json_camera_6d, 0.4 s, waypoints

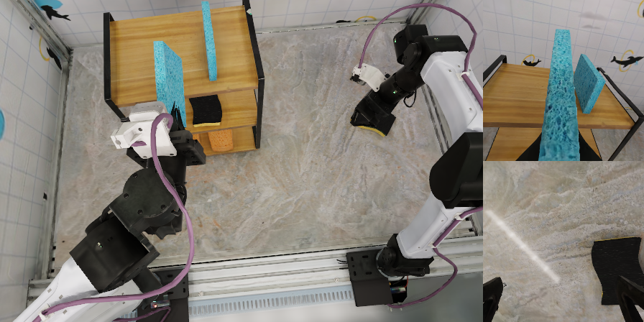R 317 -130 818, -29 31 91, 63 -65 42, 95. L -111 -84 503, -1 -92 40, 98 -9 -18, 8. Camera 873, -1 -32 -95
{"right": {"position": [0.317, -0.130, 0.818], "rotation": [-0.719, -0.695, 0.010, 0.633, -0.649, 0.423], "gripper": 0.095}, "left": {"position": [-0.111, -0.084, 0.503], "rotation": [-0.201, -0.388, -0.899, 0.980, -0.086, -0.182], "gripper": 0.008}}

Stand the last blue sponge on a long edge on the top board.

{"right": {"position": [0.366, -0.143, 0.863], "rotation": [-0.847, -0.531, 0.007, 0.506, -0.803, 0.316], "gripper": 0.096}, "left": {"position": [-0.146, -0.156, 0.515], "rotation": [-0.093, -0.565, -0.820, 0.991, -0.131, -0.022], "gripper": 0.003}}
